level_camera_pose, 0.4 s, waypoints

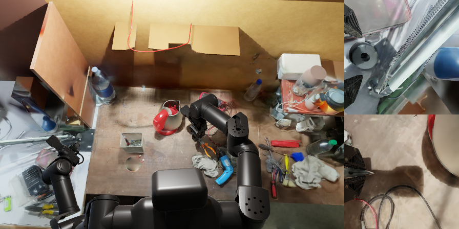R 164 1418 374, 11 98 -14, 80 -1 60, 13. L -562 1399 303, -37 87 34, 67 0 74, 68. Camera 1462, 1 94 35, 100 -1 0
R541855344511598486580499560013 L359850326463587534567500574068

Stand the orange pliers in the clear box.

R540847345510599487580500560000
